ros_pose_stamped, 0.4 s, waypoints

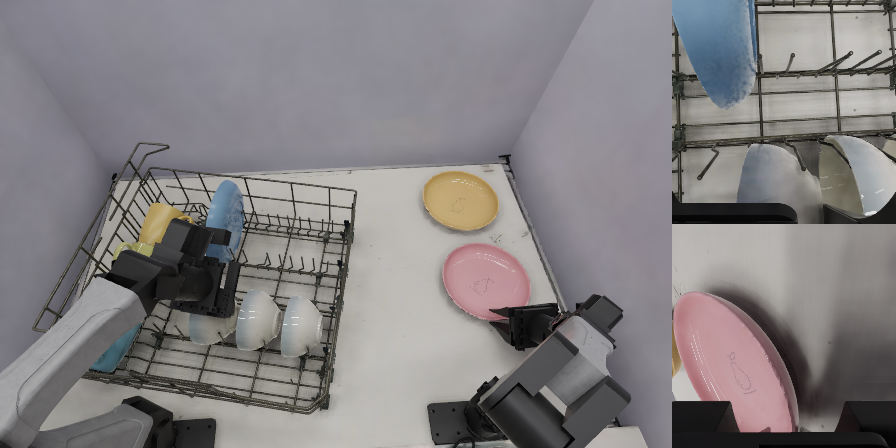R 193 -379 34, 61 10 -79, -79 0 -61, 25. L 207 197 127, 38 -16 -91, -26 -96 7, 62. Camera -105 -21 844, 57 -3 -82, -6 -100 0
right_pose: {position: {x: 0.1925, y: -0.3786, z: 0.0335}, orientation: {x: -0.680, y: 0.657, z: -0.195, w: 0.261}}
right_gripper: {position: 0.0251}
left_pose: {position: {x: 0.2071, y: 0.1972, z: 0.1267}, orientation: {x: 0.970, y: -0.121, z: 0.201, w: 0.059}}
left_gripper: {position: 0.0622}

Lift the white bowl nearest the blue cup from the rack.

right_pose: {position: {x: 0.1765, y: -0.3813, z: 0.0557}, orientation: {x: -0.681, y: 0.656, z: -0.198, w: 0.258}}
right_gripper: {position: 0.0247}
left_pose: {position: {x: 0.2068, y: 0.1984, z: 0.1384}, orientation: {x: 0.965, y: -0.103, z: 0.194, w: 0.141}}
left_gripper: {position: 0.0216}
